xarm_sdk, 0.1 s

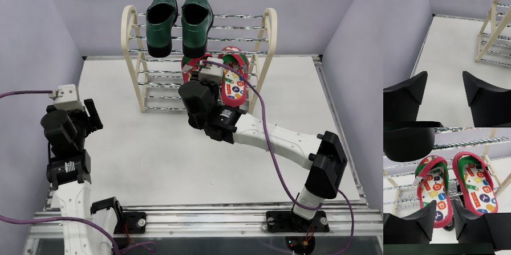R 364 1 309, 98 -15 -14, -16 -99 -5, 30. L 271 374 285, 95 19 -25, 20 -98 0, 61. Camera -169 48 948, 50 0 -87, -1 -100 0
right.set_servo_cartesian([364.3, 1.2, 309.2, -161.3, -81.7, -27.8])
right.set_gripper_position(291)
left.set_servo_cartesian([270.8, 374.2, 285.4, 179.8, -75.3, 11.8])
left.set_gripper_position(585)

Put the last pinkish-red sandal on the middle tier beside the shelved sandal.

right.set_servo_cartesian([350.7, -2.8, 307.5, -169.5, -80.9, -19.6])
right.set_gripper_position(292)
left.set_gripper_position(578)
